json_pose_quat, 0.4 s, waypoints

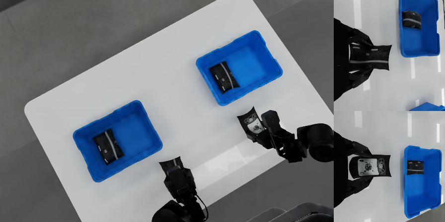R 270 -263 60, 42 -1 -91, -2 -100 0, 63. L 263 122 58, 42 -3 -91, -6 -100 0, 70. Camera 365 109 1167, 13 -7 -99, -48 -87 0
{"right": {"position": [0.270, -0.263, 0.060], "rotation": [0.001, 0.977, -0.009, 0.215], "gripper": 0.063}, "left": {"position": [0.263, 0.122, 0.058], "rotation": [0.007, 0.976, -0.030, 0.215], "gripper": 0.070}}

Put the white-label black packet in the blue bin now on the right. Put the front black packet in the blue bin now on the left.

{"right": {"position": [0.332, -0.280, 0.117], "rotation": [0.002, 0.972, -0.009, 0.234], "gripper": 0.023}, "left": {"position": [0.315, 0.131, 0.117], "rotation": [0.014, 0.972, -0.026, 0.235], "gripper": 0.030}}
